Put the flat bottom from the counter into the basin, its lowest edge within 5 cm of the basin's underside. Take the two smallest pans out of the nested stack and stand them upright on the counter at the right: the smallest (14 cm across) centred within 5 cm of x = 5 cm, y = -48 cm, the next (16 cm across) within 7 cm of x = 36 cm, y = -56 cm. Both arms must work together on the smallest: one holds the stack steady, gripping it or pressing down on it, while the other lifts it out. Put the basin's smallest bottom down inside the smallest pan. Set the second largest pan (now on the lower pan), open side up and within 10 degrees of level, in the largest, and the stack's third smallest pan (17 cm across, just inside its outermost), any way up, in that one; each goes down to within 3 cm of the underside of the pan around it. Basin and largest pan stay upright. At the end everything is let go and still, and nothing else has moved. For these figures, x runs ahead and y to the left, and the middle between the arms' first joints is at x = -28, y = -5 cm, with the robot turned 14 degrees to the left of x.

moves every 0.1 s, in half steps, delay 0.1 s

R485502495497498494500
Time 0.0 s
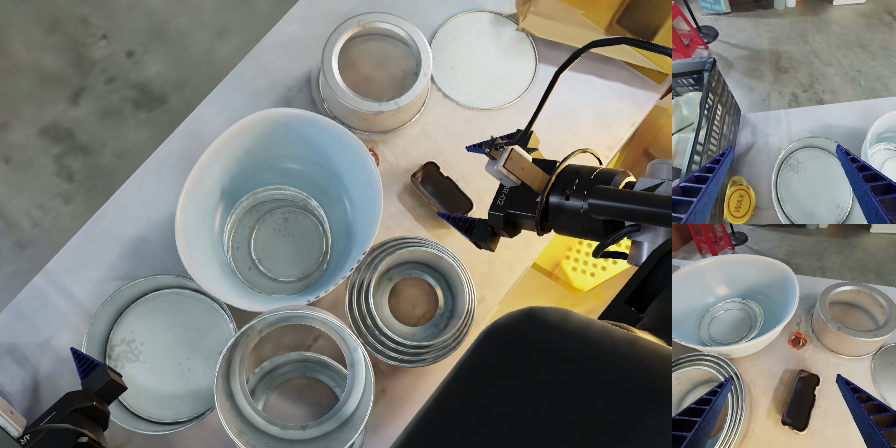C577 R535726316426558533541501591104e633642269 L411695247446557562574497567104e486691170

R470504490496498490500
R430502476490494479500
R403506466486490466500
R373496461486484463500
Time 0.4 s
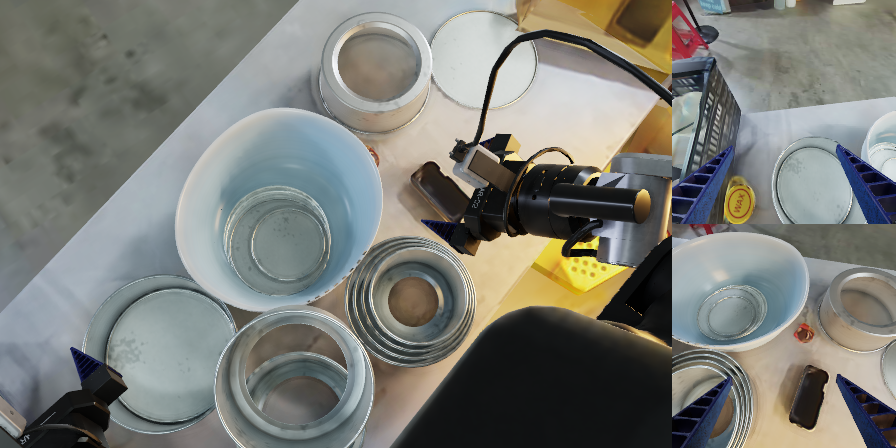C577 R527729313435571528540500592104e627649277 L411695247446557562574497567104e486691170

R365500458484484457500
R355500459485488459500e272612615
R351502463487492457500e243582585
R353508469487494460500e242538552
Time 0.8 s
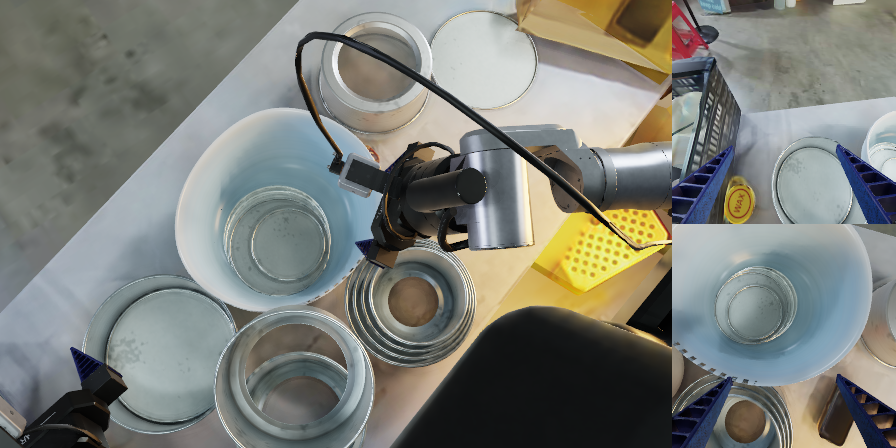C577 R503731305458590515534500594104e594669298 L411695247446557562574497567104e486691170

R362514478488496462500
R400556494493500473500
R424588504497500489500
R457608511499502493500e447502476
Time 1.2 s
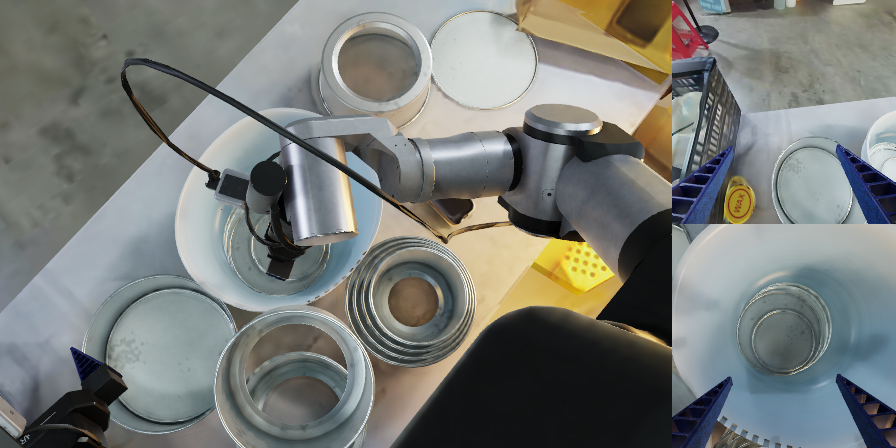C577 R477738301478597507532501595104e553673302 L411695247446557562574497567104e486691170

R466604511e455504474
R483576511
R491548506
R494520506
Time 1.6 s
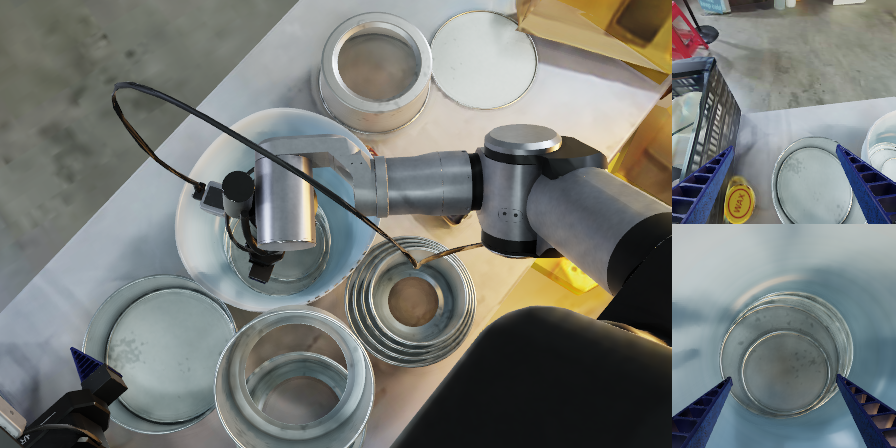C577 R470756303480598506532501595104e545674297 L411695247446557562574497567104e486691170

R500506500
hold
hold
R497516500
R494530500
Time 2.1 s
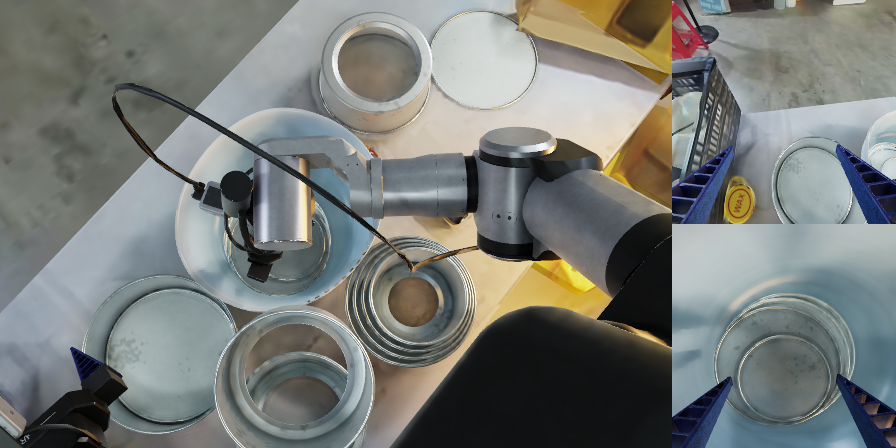C577 R470758303480598507532500595104e543674296 L411695247446557562574497567104e486691170

R499536501
R499538501
R503528500
R509516497
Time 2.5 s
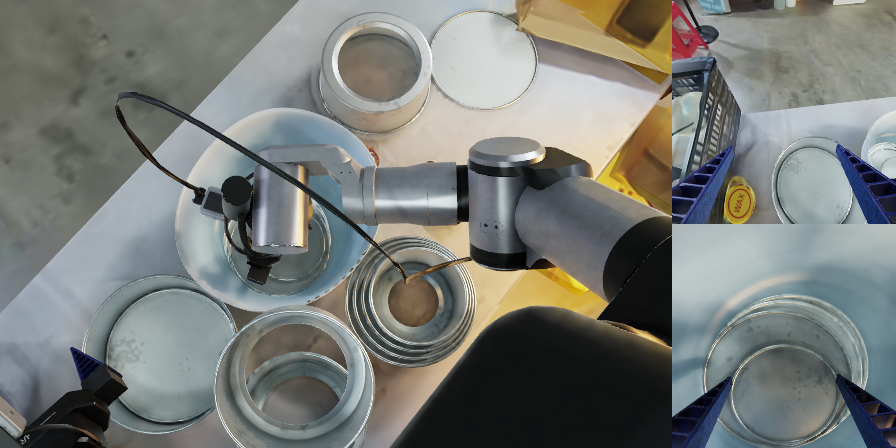C577 R469765303480598507532500595104e541675294 L411695247446557562574497567104e486691170

R510512499
R509512497
R506506500
R506504500e498494507
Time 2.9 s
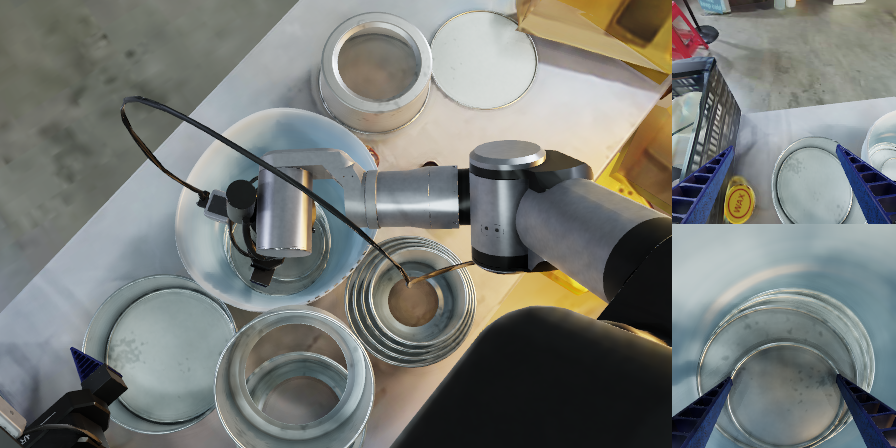C577 R470767303479598507532500595104e541675293 L411695247446557562574497567104e486691170

R506504500e498494507
R506504500
R506504500
R506504500
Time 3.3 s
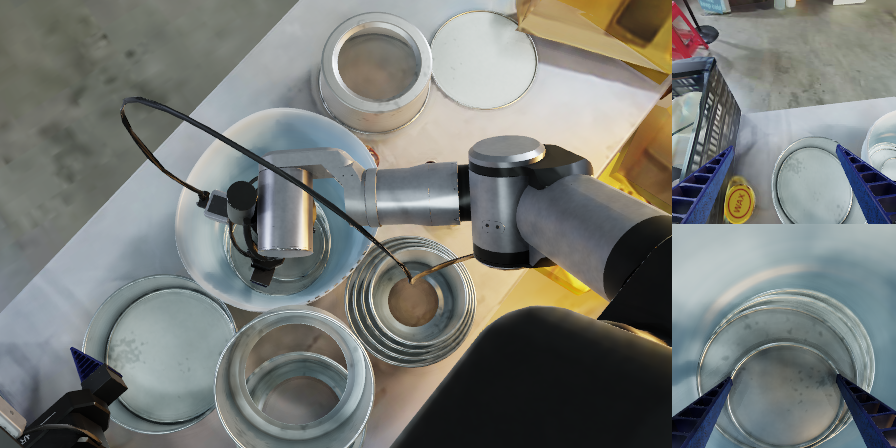C577 R470767303479598507532500595104e541675294 L411695247446557562574497567104e486691170

R506504500
R506504500
R506502500
R504502499
R504504499
R504504499
R506502500
R506502500500502497494
R504502499500502497494
R503504500499500499489
R503504500500500500489
R503502500500500500494
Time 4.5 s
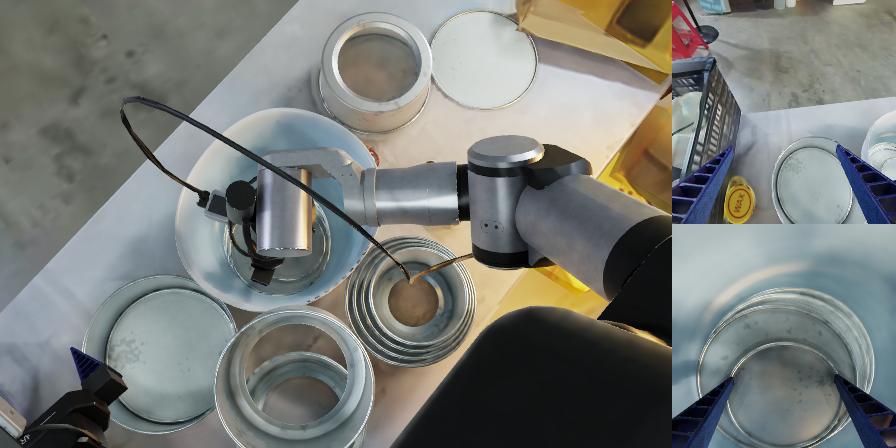C577 R470767303480598507532500595100e541675294 L411695247446557562574497567104e486691170

R504502499500500500494
R504502499500500500494
R503502500500500497504
R503494500
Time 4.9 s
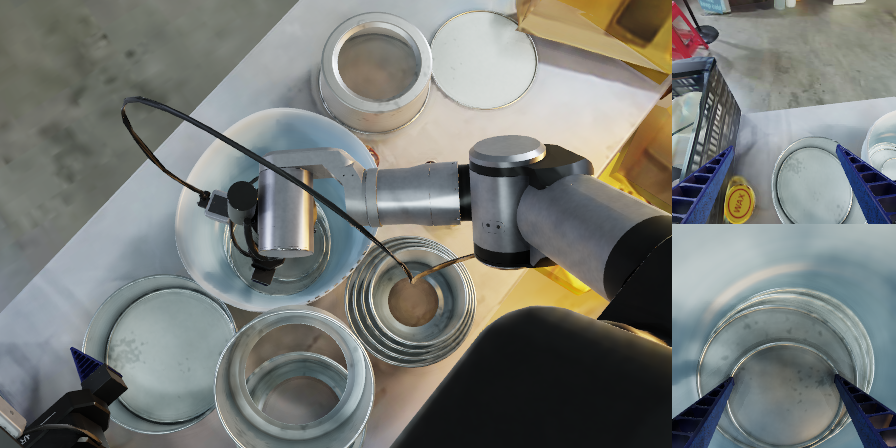C577 R470767303479598507532500595100e542675294 L411695247446557562574497567104e486691170

R503486500
R500472500
R494460500
R493432498
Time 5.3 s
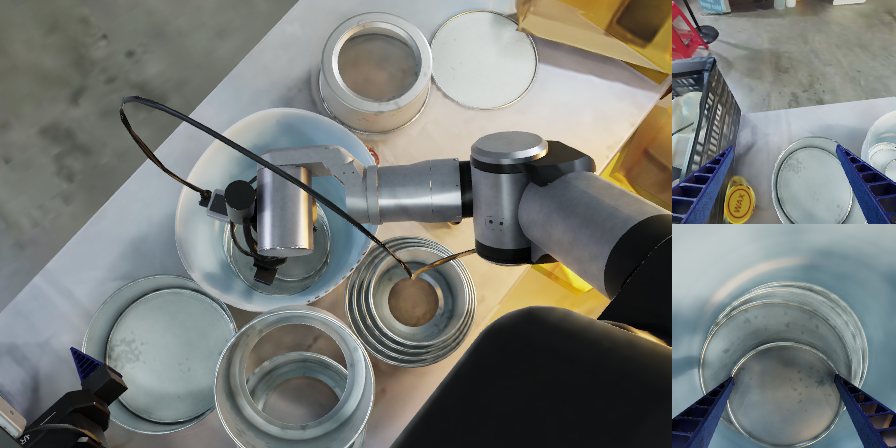C577 R472764303482598507532499595100e542674296 L411695247446557562574497567104e486691170

R496410499
R493400498
R493398498
R501400496
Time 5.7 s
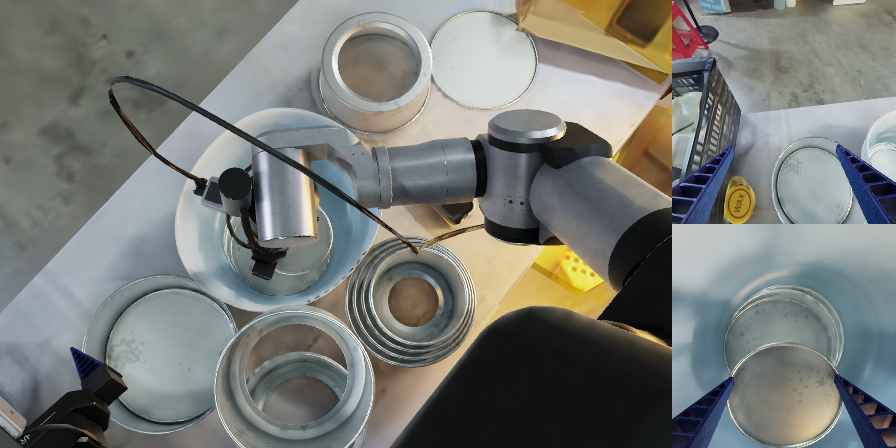C577 R473748302483598507533500595100e546672301 L411695247446557562574497567104e486691170

R511404495
R550428485504492516500
R581450477505484526500
R614476465505482526500e666488528
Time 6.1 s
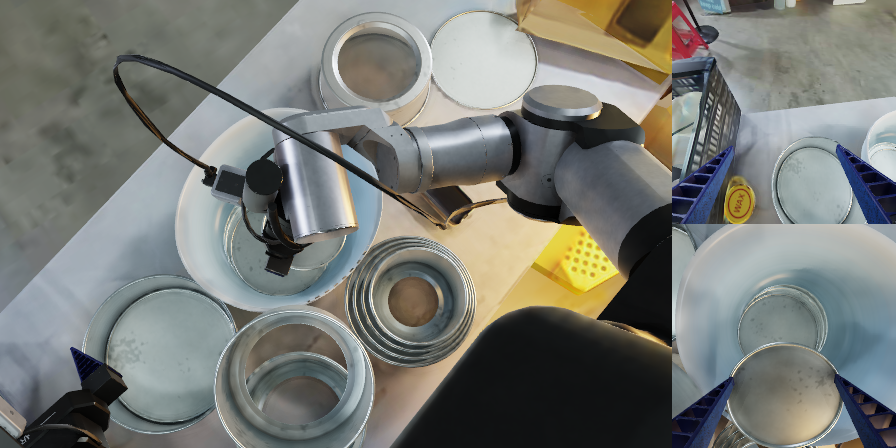C577 R481732300476597508529500596100e557669306 L411695247446557562574497567104e486691170

R615480461505482528500e678468514
R615488450501476533500
R604490447496476542500
R591496445503482550500
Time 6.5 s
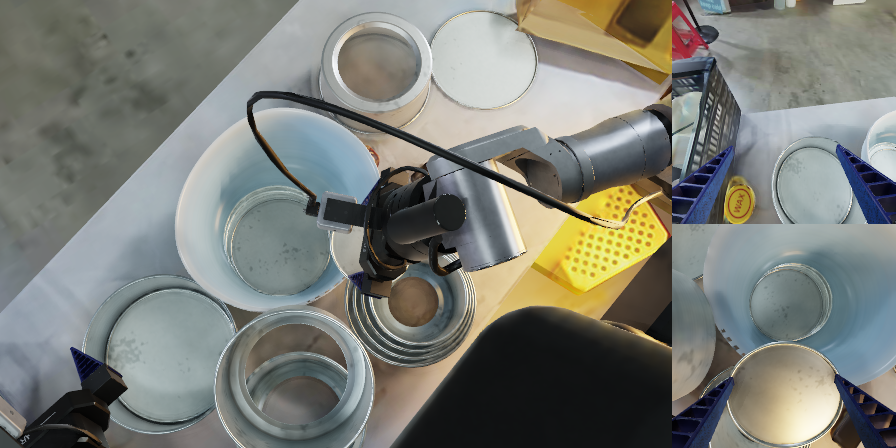C577 R504729293452588505514503599100e595662306 L411695247446557562574497567104e486691170

R580500442510488554500
R572504436505488551500
R569508445502486548500e584448377
R553508463502490534500e548472409
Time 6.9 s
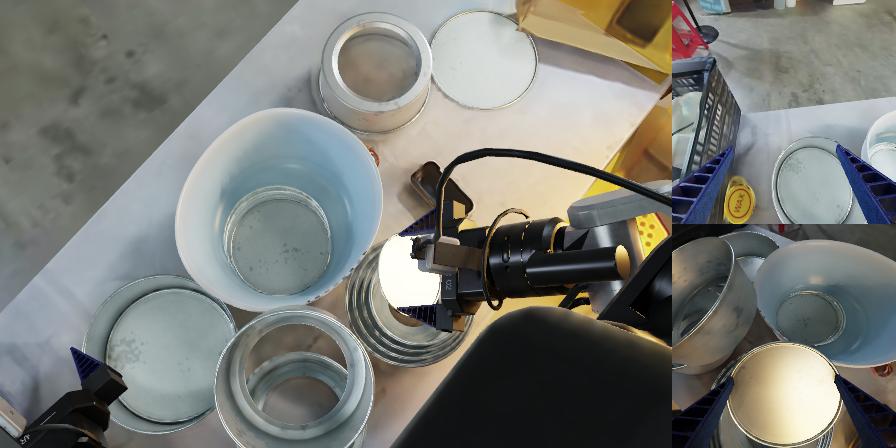C577 R517728282422563501502501600100e626646287 L411695247446557562574497567104e486691170

R538508482502496523500e524490441
R514504497501500510500
R501500504
R496496504
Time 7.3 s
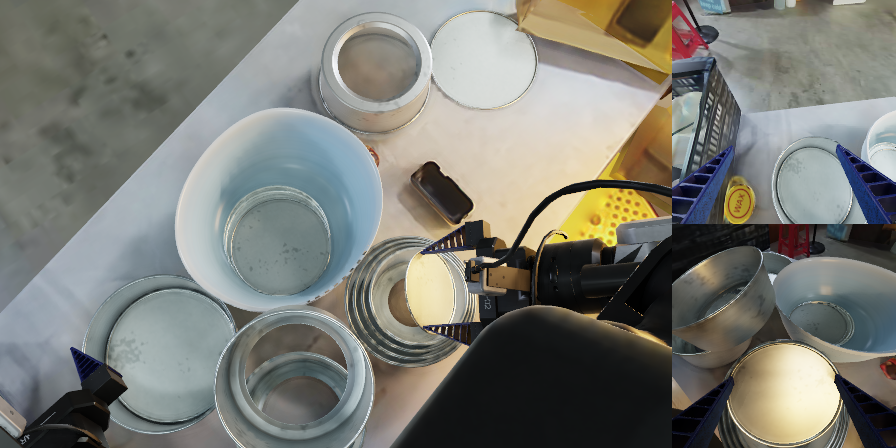C577 R524729278415552499499500600100e632643275 L411695247446557562574497567104e486691170

R494494503
R494494503
R494494503
R496496501
R496498501
hold
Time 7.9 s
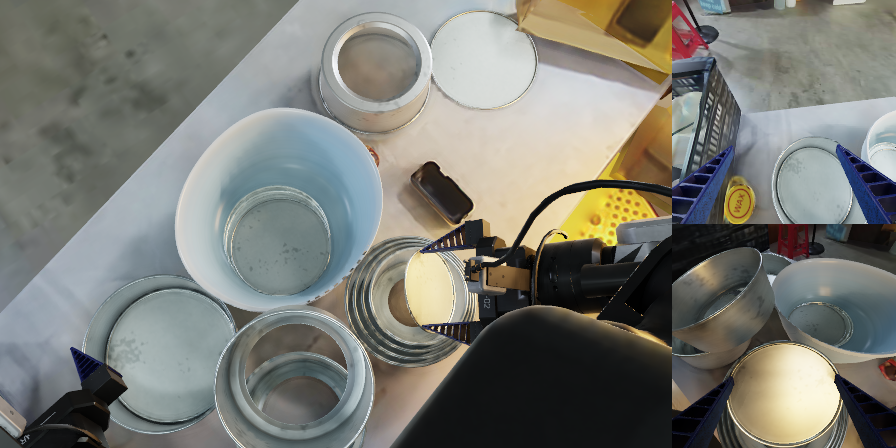C577 R524729278414552499499500600100e632643275 L411695247446557562574497567104e486691170

hold
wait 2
R496514499
R492530497
R496548496
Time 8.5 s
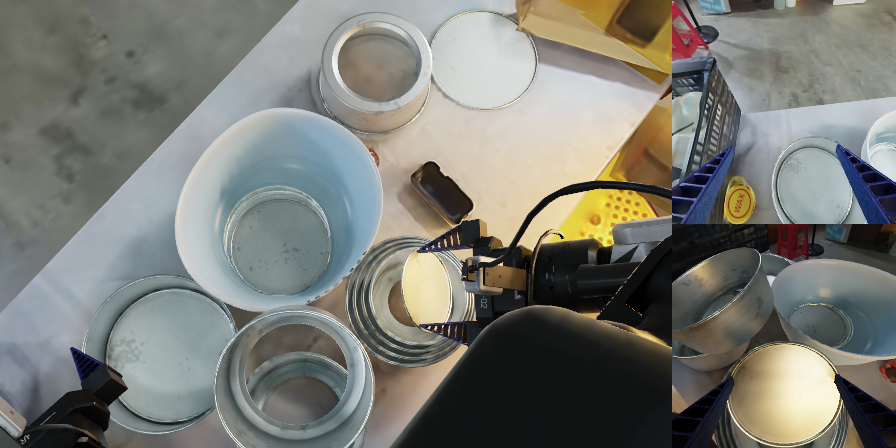C577 R523731278414551499499500600100e631645275 L411695247446557562574497567104e486691170

R499558499
R503560500
R503556500
R503544497
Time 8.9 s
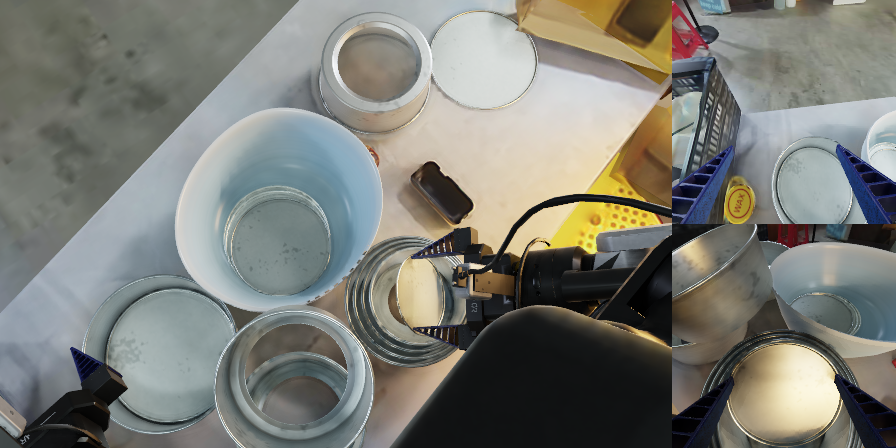C577 R522741278414551499499500600100e628653274 L411695247446557562574497567104e486691170

R501532499
R501526499
R501524499
R501514499
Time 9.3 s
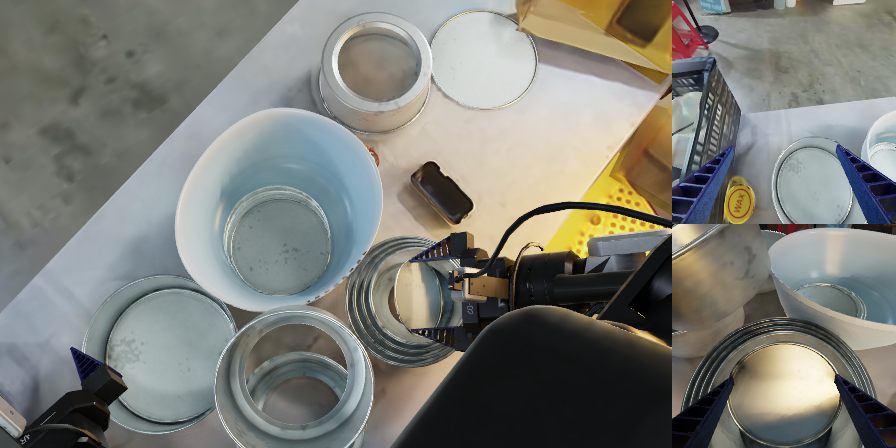C577 R522748278414551499499500600100e625657274 L411695247446557562574497567104e486691170

R501506499
hold
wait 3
R501500499500500500514
hold
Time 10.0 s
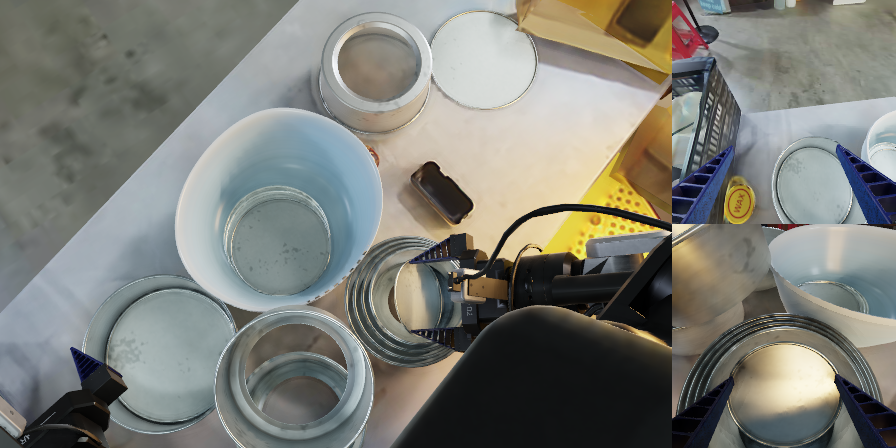C577 R522749278414552499499500600100e625658273 L411695247446557562574497567104e486691170

hold
hold
hold
hold
